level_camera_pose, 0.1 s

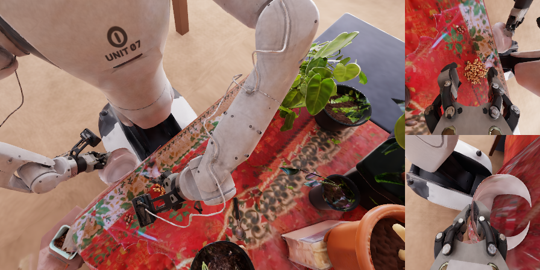R -381 793 269, 47 72 50, 79 -10 -61, 6. L -127 627 97, -61 79 -2, -38 -27 89, 64. Camera 734, 0 91 42, 100 0 0
R405698317547572550579490439006 L468657274439579498462473589064

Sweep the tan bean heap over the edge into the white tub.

R411703318548572550578490439000 L468662273442581500451465580056
